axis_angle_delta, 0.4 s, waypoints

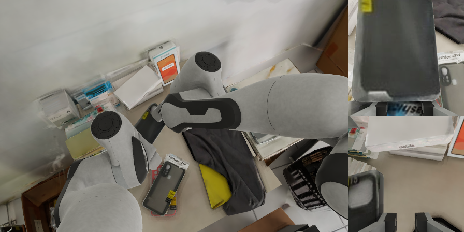R 598 -67 141, 14 29 -95, 36 -91 -22, 19. L 509 104 141, 3 -10 -99, -86 -51 3, 33. Camera 250 89 962, 35 -17 -92, -43 -90 0

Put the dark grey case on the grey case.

right position: -7.8 2.6 0.4; rotation: 0.44 0.17 0.88 2.6; gripper: 2.2
left position: -6.3 -1.6 0.9; rotation: -0.45 -0.86 0.25 2.7; gripper: 3.3
